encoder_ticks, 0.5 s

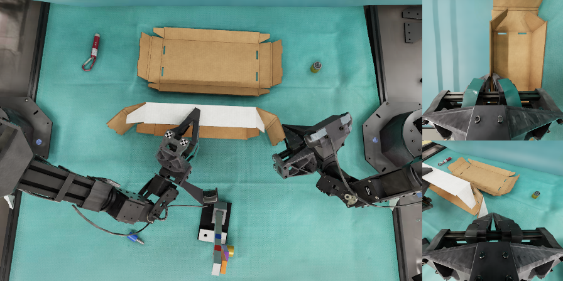R joints 31 6 52 -69 60 145, 23 -169 64, 70 41 -58, 48 -88 -3, 0. L joints -23 33 24 93 88 -58, 31 27 117, 89 -46 -1, -3 -3 -100, 2. Camera -130 9 684, 20 -2 -98, 1 -100 2
2401,2111,2645,1266,2736,3693,0,1784,2419,2316,3101,3046,1385,2

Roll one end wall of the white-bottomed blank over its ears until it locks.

2340,2127,2623,1188,2686,3665,0,1780,2421,2326,3090,3041,1387,0
